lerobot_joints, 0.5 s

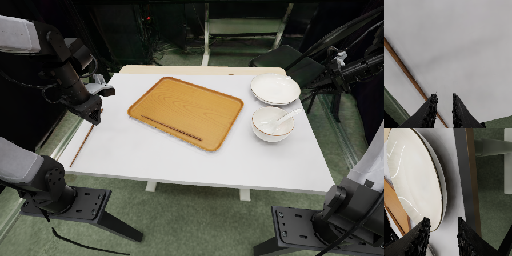R joints -26 140 115 -76 -44 -16, 439 -394 54, 18 69 -71, -19 -68 -71, 29. L joints 1 86 53 -59 0 23, 231 315 67, -3 0 -100, -38 -92 2, 18. Camera -98 -54 465, 62 11 -78, 11 -99 -6
{"right_j1.pos": -26.2, "right_j2.pos": 140.2, "right_j3.pos": 114.9, "right_j4.pos": -76.4, "right_j5.pos": -43.8, "right_j6.pos": -16.4, "right_grip.pos": 31, "left_j1.pos": 1.3, "left_j2.pos": 85.5, "left_j3.pos": 53.4, "left_j4.pos": -59.4, "left_j5.pos": -0.1, "left_j6.pos": 23.0, "left_grip.pos": 19}

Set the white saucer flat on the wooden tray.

{"right_j1.pos": -26.2, "right_j2.pos": 140.2, "right_j3.pos": 114.9, "right_j4.pos": -76.4, "right_j5.pos": -43.8, "right_j6.pos": -16.4, "right_grip.pos": 31, "left_j1.pos": 14.3, "left_j2.pos": 85.4, "left_j3.pos": 47.0, "left_j4.pos": -51.7, "left_j5.pos": -0.4, "left_j6.pos": 11.1, "left_grip.pos": 20}
